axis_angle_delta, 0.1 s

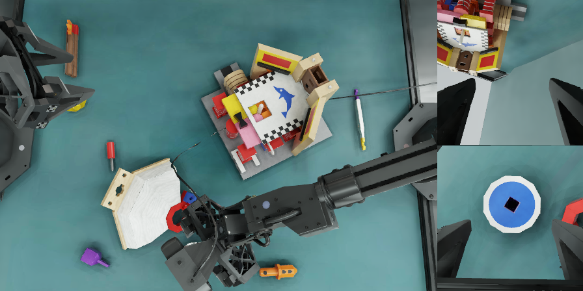R -203 23 59, -29 38 -88, 80 61 0, 70. L 47 206 280, 23 -58 -78, 83 54 -15, 62. Camera -158 14 784, 21 -3 -98, 0 -100 3

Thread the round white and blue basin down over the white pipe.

right position: -0.6 0.8 -0.8; rotation: 0.38 0.41 -0.83 1.3; gripper: 7.1
left position: 0.0 0.0 0.0; rotation: -0.82 0.20 -0.54 0.1; gripper: 6.1
